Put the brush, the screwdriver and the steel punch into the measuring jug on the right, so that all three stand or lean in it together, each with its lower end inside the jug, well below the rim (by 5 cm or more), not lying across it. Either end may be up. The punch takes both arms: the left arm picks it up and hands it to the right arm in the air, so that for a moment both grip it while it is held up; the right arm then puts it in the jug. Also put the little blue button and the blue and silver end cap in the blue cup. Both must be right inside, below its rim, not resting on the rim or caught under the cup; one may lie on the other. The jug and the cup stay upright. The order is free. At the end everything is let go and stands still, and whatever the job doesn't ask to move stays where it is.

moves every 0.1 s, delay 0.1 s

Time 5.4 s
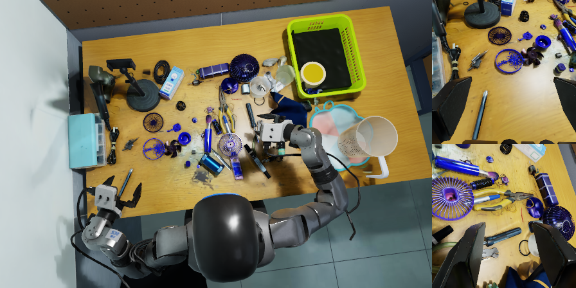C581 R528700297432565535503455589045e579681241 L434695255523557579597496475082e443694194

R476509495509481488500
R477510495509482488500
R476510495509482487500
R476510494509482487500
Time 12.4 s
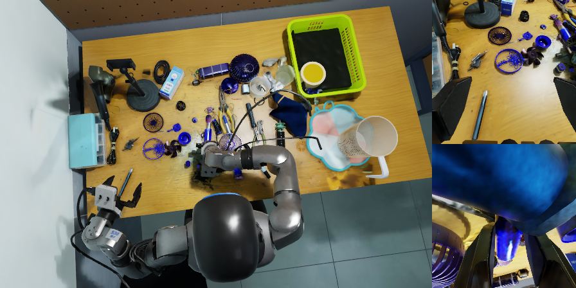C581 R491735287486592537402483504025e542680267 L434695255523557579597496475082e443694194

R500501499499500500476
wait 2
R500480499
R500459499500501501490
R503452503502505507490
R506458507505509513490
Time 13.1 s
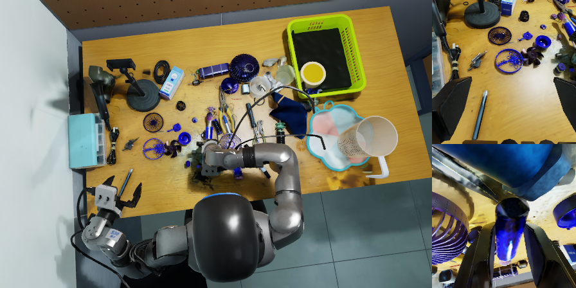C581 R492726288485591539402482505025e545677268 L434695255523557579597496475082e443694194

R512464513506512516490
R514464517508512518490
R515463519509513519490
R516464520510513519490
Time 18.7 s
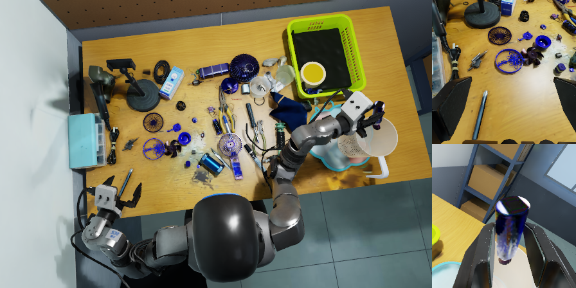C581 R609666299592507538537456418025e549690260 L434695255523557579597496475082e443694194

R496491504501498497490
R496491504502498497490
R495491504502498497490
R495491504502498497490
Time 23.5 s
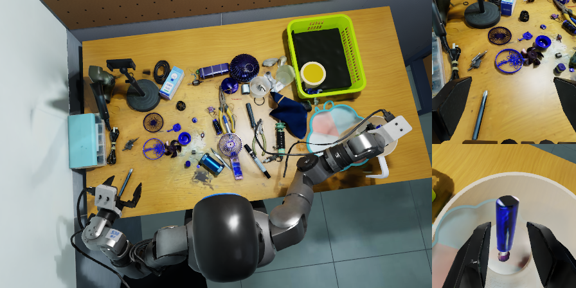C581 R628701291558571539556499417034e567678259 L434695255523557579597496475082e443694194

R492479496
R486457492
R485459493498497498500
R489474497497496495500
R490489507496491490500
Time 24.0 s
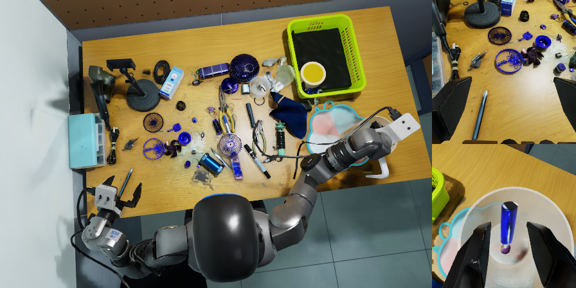C581 R623689291558570542560499420034e568677259 L434695255523557579597496475082e443694194

R489494514496487487500
R488497520496484485500
R488498522496483484500e482517503
R487499523496482484500e481517503
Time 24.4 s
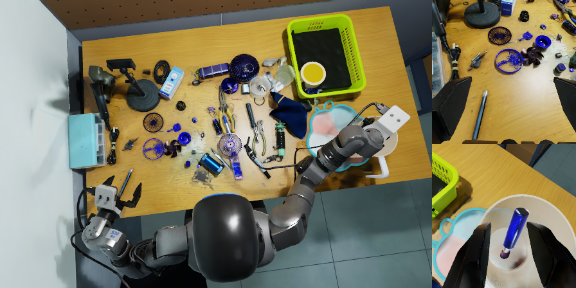C581 R619689298559563550573485433034e565681258 L434695255523557579597496475082e443694194

R488500520496483484500
R489499517496483484500
R485501519495482485500
R481502520495481485500
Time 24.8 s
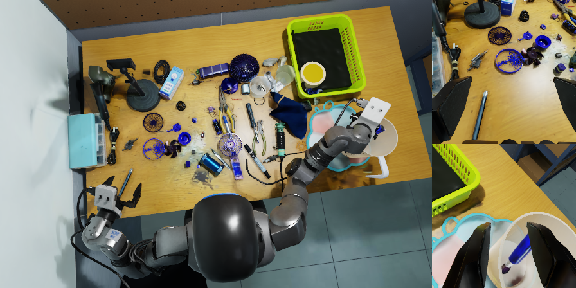C581 R614690304558556559581467451034e561687257 L434695255523557579597496475082e443694194

R480503520495481486500
R480503518495481486500
R480503517495481486500
R478504516494481486500
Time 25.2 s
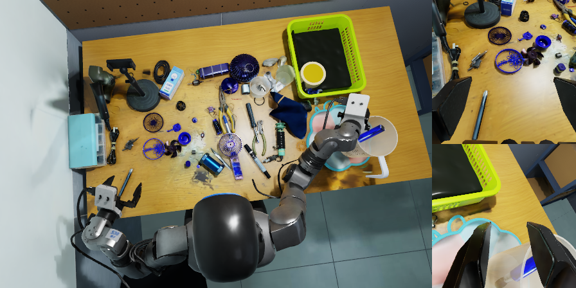C581 R608692310552551568583450474034e560692253 L434695255523557579597496475082e443694194

R477504515494481486500
R477505512494481487500
R476506511494481487500
R476506509494482487500
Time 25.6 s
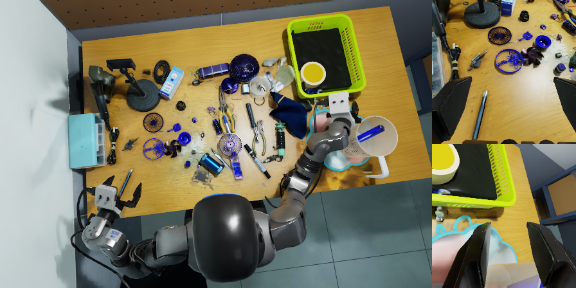C581 R600694314544549575576436497034e560695249 L434695255523557579597496475082e443694194

R475505508494482487500
R475505506494482487500
R475505505494481487500
R475505504494482487500
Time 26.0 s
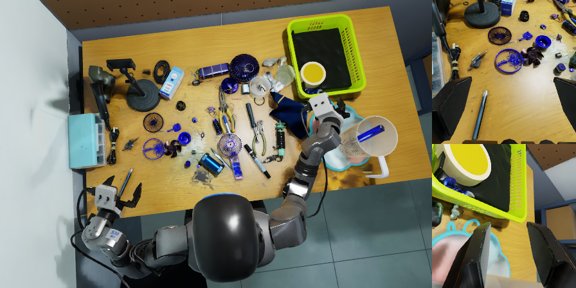C581 R590697317534550580563425520034e561697245 L434695255523557579597496475082e443694194

R475505503494482487500
R476505501494482487500
R476505499494482487500
R475505498494482487500
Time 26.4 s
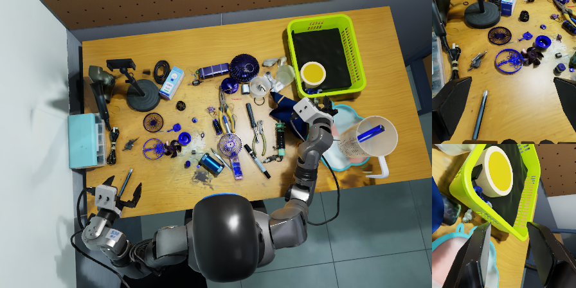C581 R581700318523552582542419540034e563697241 L434695255523557579597496475082e443694194

R476505497495483487500
R476505496495483487500
R476505495495483487500
R477505495495483487500
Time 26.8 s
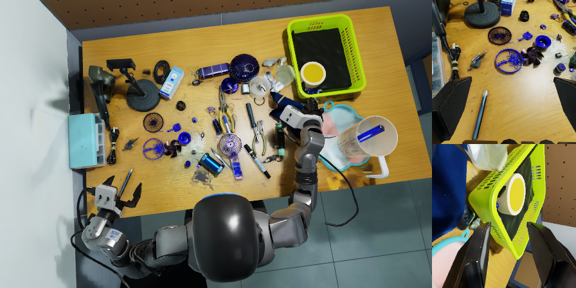C581 R571703316513556582518417553034e566697237 L434695255523557579597496475082e443694194

R477505494495483487500
R478505493495483487500
R478505492496483487500
R478506492496483487500
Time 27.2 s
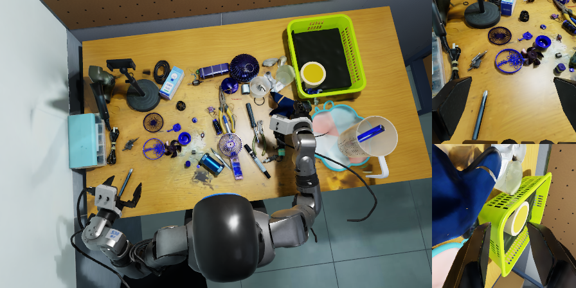C581 R562706314503560580490421560034e569696236 L434695255523557579597496475082e443694194

R478506492496483487500
R479505492496483487500
R480505491497483487500
R481506491497483487500
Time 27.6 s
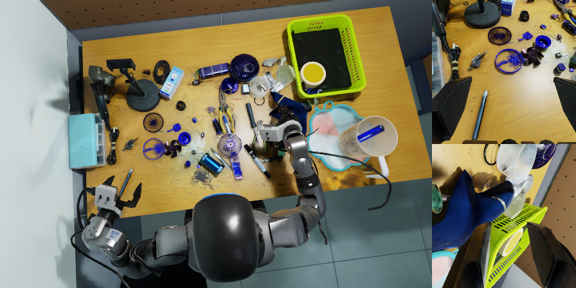C581 R552709311494565576463428559034e571694235 L434695255523557579597496475082e443694194

R482505491497483487500
R483505492497483486500
R483503492498483487500
R484503493498483487500
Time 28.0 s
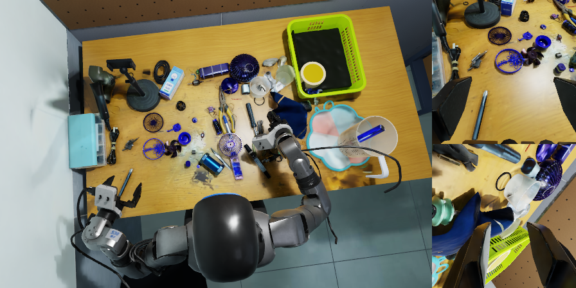C581 R544712306487571569439439551034e573691237 L434695255523557579597496475082e443694194

R485503493498483487500
R486503494498483488500
R487504494498483488500
R489504495498482488500
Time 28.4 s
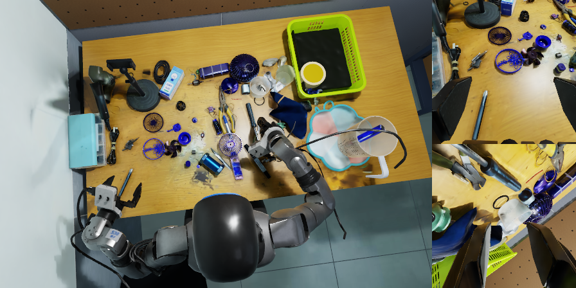C581 R537714303483575563419453535034e575688240 L434695255523557579597496475082e443694194

R491504496498482488500
R494503497498482489500
R495503499497483489500
R498506500497483489500
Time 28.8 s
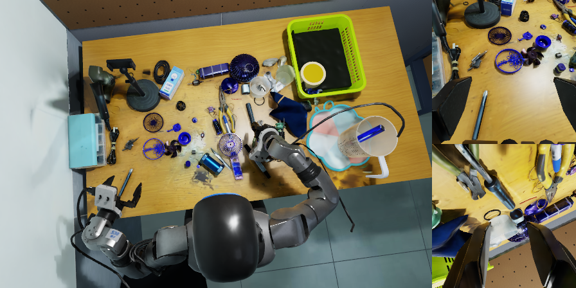C581 R534717301481581556406468514034e575684244 L434695255523557579597496475082e443694194

R500509502497482489500
R503514502497482489500
R504514504498484490500
R504510505500490493500
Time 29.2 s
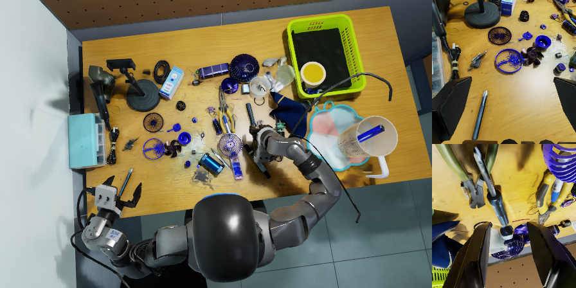C581 R533722299480586546402481492034e575681248 L434695255523557579597496475082e443694194

R504507506501494495500
R503505507502496497500
R502504508502497498500
R502503508502498498500
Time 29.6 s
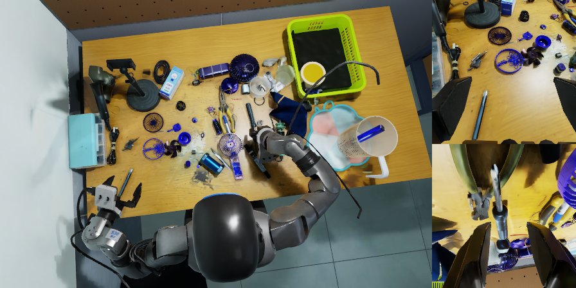C581 R534727298481588543402487483034e574681250 L434695255523557579597496475082e443694194

R501502509502498498500
R501502508502498498500
R501501508502498499500
R501499508
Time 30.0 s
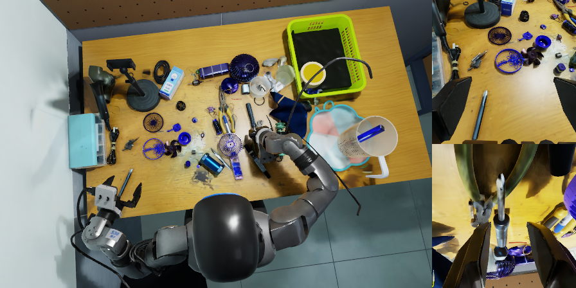C581 R534729298482590541403491478034e573681251 L434695255523557579597496475082e443694194

R501496509
R501494509503502501500
R500493509503502501500
R500493509503503502500
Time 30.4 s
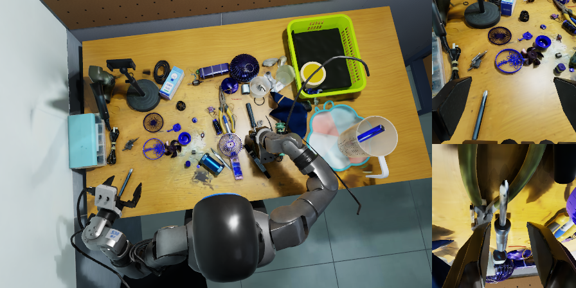C581 R534730298482590540403491476034e573681251 L434695255523557579597496475082e443694194

R500493509503503502500
R500493509503503502500
R501493509503503502500
R500493509503503502500
R500493509503503502500
R501493509503503502500
R501493509503503502500
R501493509503503502500
R501493509503503502500
R501493509503503502500
R501493509503503502500
R501494508502502501500
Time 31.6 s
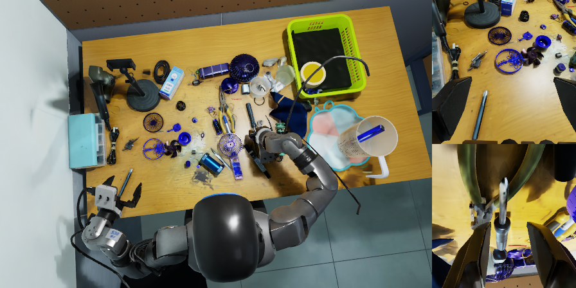C581 R534729299482589541403491477034e573681251 L434695255523557579597496475082e443694194

R500496505
R500498503
R499498501
R499498501
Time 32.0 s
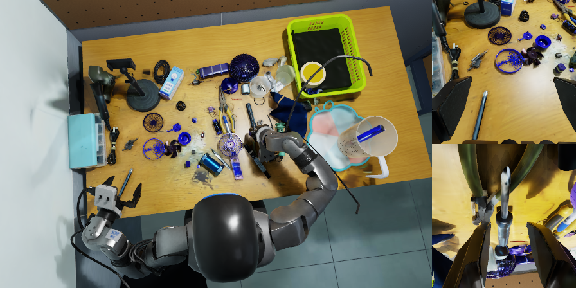C581 R534729300482589542403491478034e573681251 L434695255523557579597496475082e443694194

R499498501
R499498502
R499498502
R499498501
R498503502501500501482
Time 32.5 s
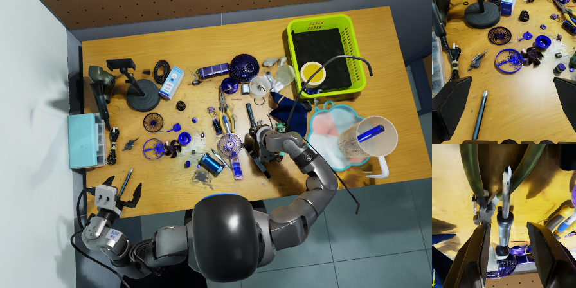C581 R534729300483589542403491478034e573681251 L434695255523557579597496475082e443694194

R498507502501500501482
R499509503501501500490
R500510502
R500510501
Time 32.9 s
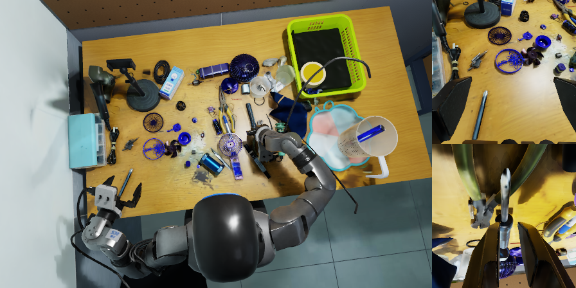C581 R534731301482588543403490479017e572682251 L434695255523557579597496475082e443694194

R500510501
R500509501
R500507501
R500504501
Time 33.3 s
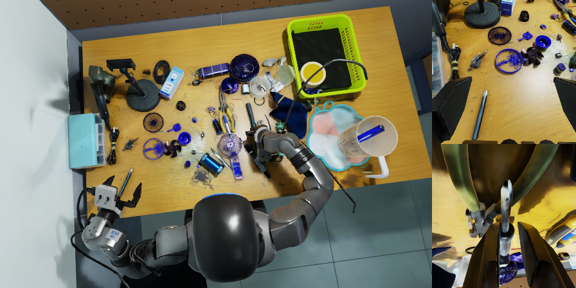C581 R534734301482588543403491479017e571683251 L434695255523557579597496475082e443694194

R500502500
hold
hold
hold
R500501500500499500484
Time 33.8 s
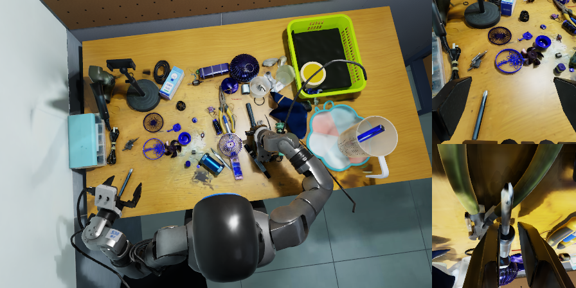C581 R533734301482588543403490479017e571684251 L434695255523557579597496475082e443694194

R500501500500500500484
R500500500500500500494
R500500500500500500494
R499500499500500500494
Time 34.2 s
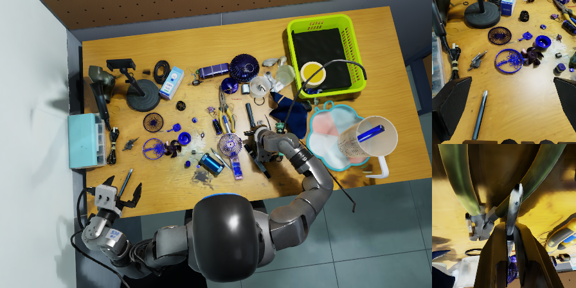C581 R534735301482588543403490479007e571684251 L434695255523557579597496475082e443694194

hold
hold
R500481500
R500462500500501501494
R505454501501506507494
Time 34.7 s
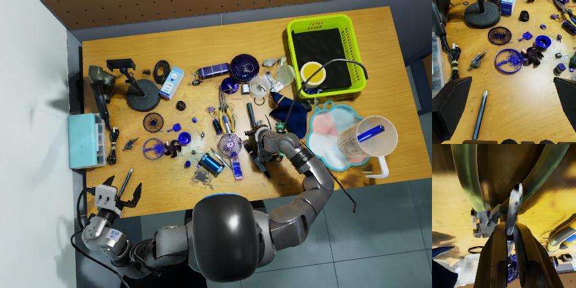C581 R535730301485589543402493480007e573682251 L434695255523557579597496475082e443694194

R510458502503512511494
R518465504504517513494
R520465507506519514494
R522465509507520514494
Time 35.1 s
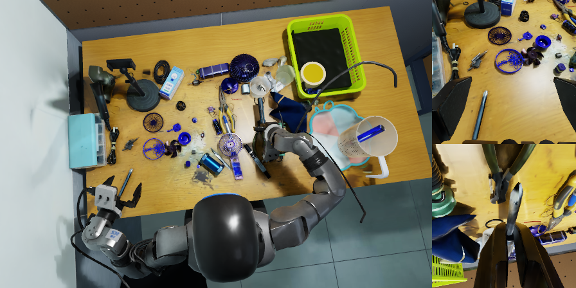C581 R542719302484586549401483497007e578677247 L434695255523557579597496475082e443694194

R522466509507520514494
R523467509507520515494
R523467509507519515494
R523467509507519514494
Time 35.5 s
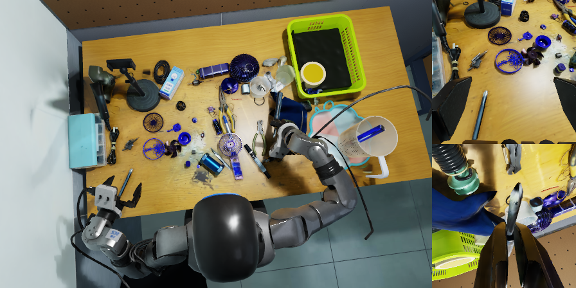C581 R551710303485580558407469520007e582674240 L434695255523557579597496475082e443694194

R523467509507519514494
R524469508507520514494
R525469507507520514494
R524470506507520514494
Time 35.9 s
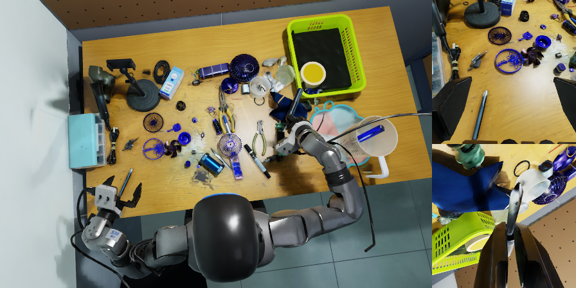C581 R560702305489575565420454538007e585672235 L434695255523557579597496475082e443694194

R524470506506520515494
R524472505506519515494
R524474503506519515494
R525476501505519515494
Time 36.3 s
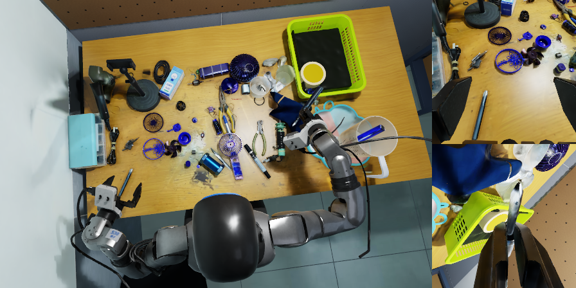C581 R568694306493570571438441552007e585673232 L434695255523557579597496475082e443694194

R524476501505519515494
R523477499504519516494
R523479497504519516494
R523480495504518516494
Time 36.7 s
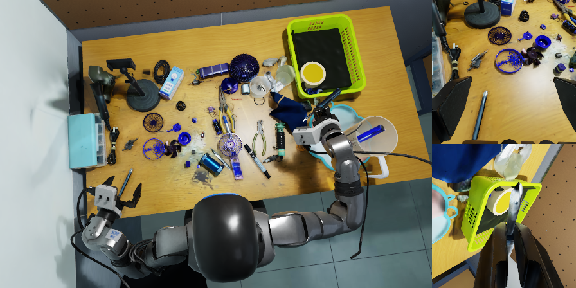C581 R576688306498566575463430561007e585675230 L434695255523557579597496475082e443694194

R522482494504517516494
R522483492503517517494
R522483491503517517494
R522485490503517517494
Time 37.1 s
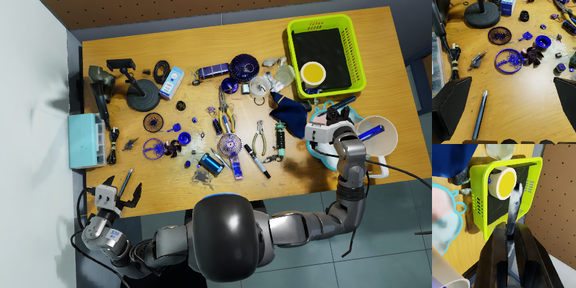C581 R583683304502564577491424564007e584677228 L434695255523557579597496475082e443694194

R522485489503516518494
R522487487503516518494
R523488487502516518494
R522489487502516518494e503493492
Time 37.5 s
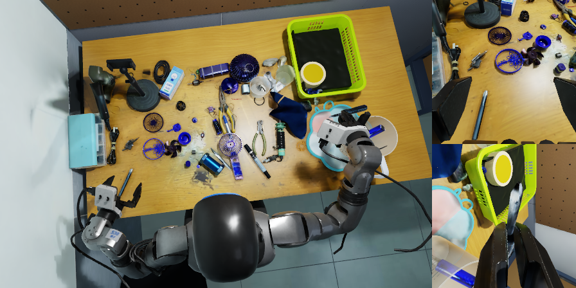C581 R591679300504562578519423561007e584677227 L434695255523557579597496475082e443694194

R521489487502516518494e504490491
R519489488502516518494
R518488490503516518494
R517490492502516517494
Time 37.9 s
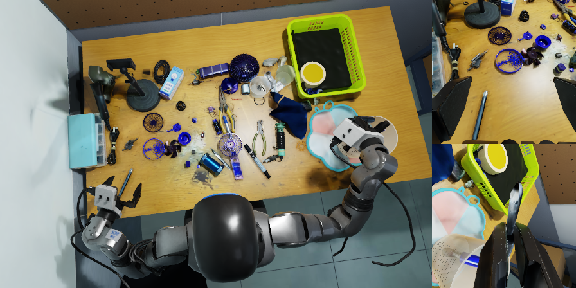C581 R597676296506563578547430553007e585676226 L434695255523557579597496475082e443694194

R516490494502516516494
R520486496502517516494e505482501
R524483496501517516494e506476502
R526483496501514514494
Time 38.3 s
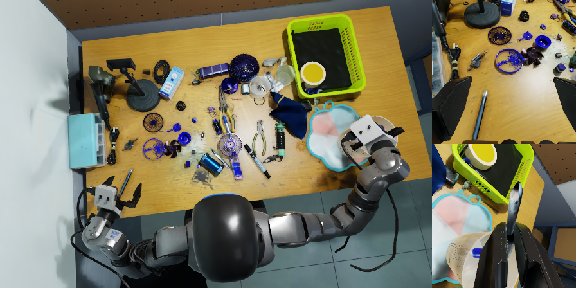C581 R604672294510563577569440541007e586672227 L434695255523557579597496475082e443694194

R525484496501511511494
R516490497501506506494
R507494498501503502494
R501497499
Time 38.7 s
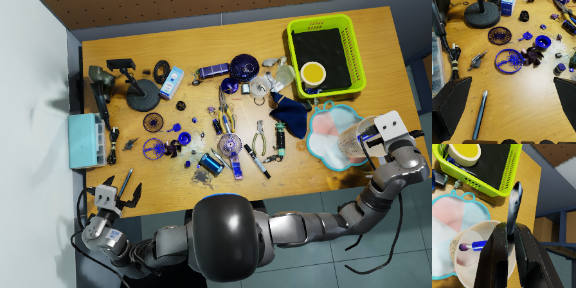C581 R610669293511564576578447533007e587667228 L434695255523557579597496475082e443694194

R500498500
R500498500
R500498500
R501497500
R501497500
R501498500
R500497500
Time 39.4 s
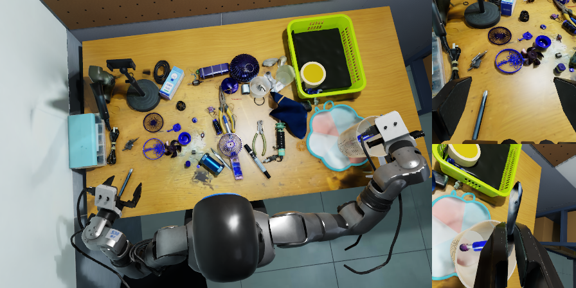C581 R610669293511563577578447533007e587667228 L434695255523557579597496475082e443694194

R500497500
R500497500
R500497500
R500497500
R500498500
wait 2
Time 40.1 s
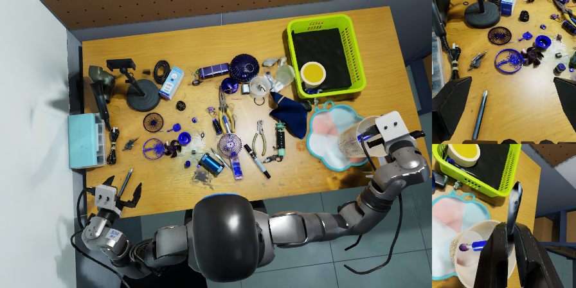C581 R610668293511563577578447533007e587667228 L434695255523557579597496475082e443694194

R504501501501503503494e500500502
R515510502503511510494e499504505
R528525503504522520494e497509510
R535546502502531528494e495514515
R534565499498536533494e493516520
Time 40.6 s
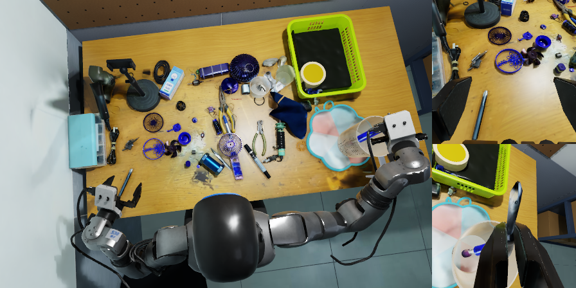C581 R618674294516561578592462511007e586670231 L434695255523557579597496475082e443694194

R524576496492536533494e491515522
R512576492487532530494e491512522
R501567490485525524494e492508519
R497549490487516515494e494506512
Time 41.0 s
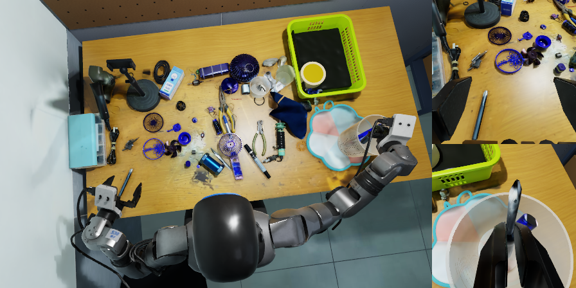C581 R623698294518574565597499475007e583674238 L434695255523557579597496475082e443694194

R498525493491507506494e497502506
R499509497496502501494
R500503499
hold
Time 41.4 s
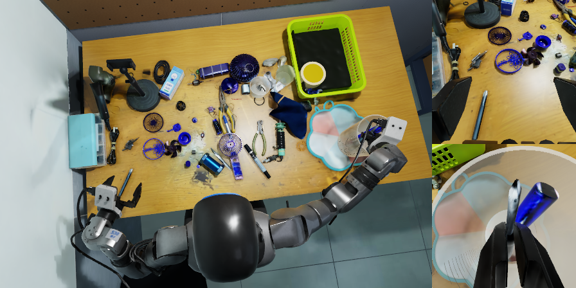C581 R622705292517579559595504468007e582675240 L434695255523557579597496475082e443694194

hold
hold
L498503501499500500500e499499500
L491510502495501501500e497497501
L483523503489502503500e493494502
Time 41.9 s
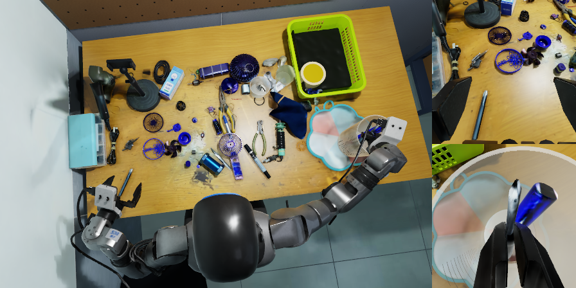C581 R622705292518579559595502468007e582675240 L433696255523558578597495475082e442693195

L475537502482502506500e490492503
L471550498476503508500e490490504
L469559490472505511500e489490505
L470562481469507512500e490490504
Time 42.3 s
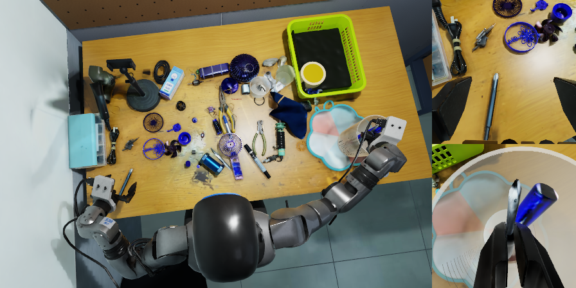C581 R622705292518579558595502468007e582675240 L424711255521577560596496472082e439691196

L473557474470509512500e491490504
L477546473473509511500e493492504
L484530479482507508500e495495502
L491515488491503505500e498497501
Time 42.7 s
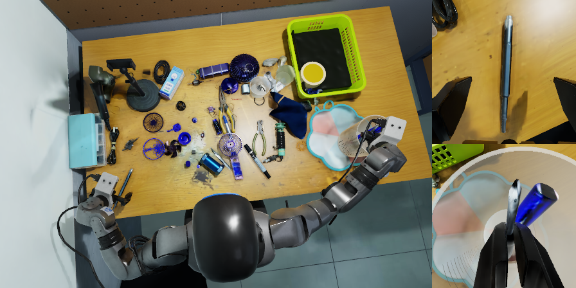C581 R622705292518579558595502468007e582675240 L417728246515594530593497463082e436688197

L496504496497501503500
L497499500
L497498501
L497498501
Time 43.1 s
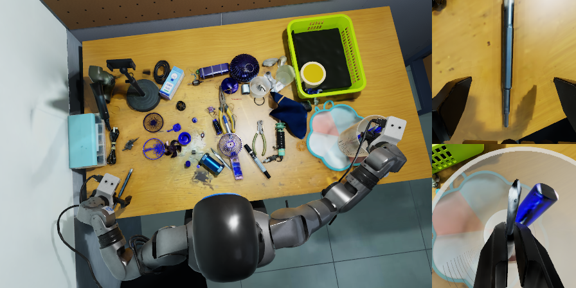C581 R622705292518579558595502468007e582675240 L416729245514595527593497462082e436687197

L498498501
L498498500
L497498500
L497498501
L497498501
L497498501
L497498500
L497498500
L497498501
L497498501
L497498501
L497498500
L498498500
L498498501
L498497501
L497498501
L497498501
L497498501
L497498500
L497498500
L498498501
L497506500e501502501
L495521498e505508501
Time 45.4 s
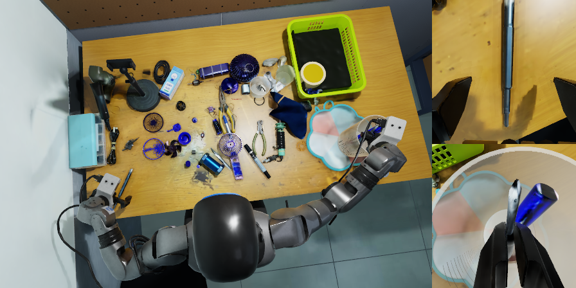C581 R622705292518579558595502468007e582675240 L416730245513595527593498463082e436688197

L496527497500501500500e506510501
L497518498e504506501
L498506500
L501505498
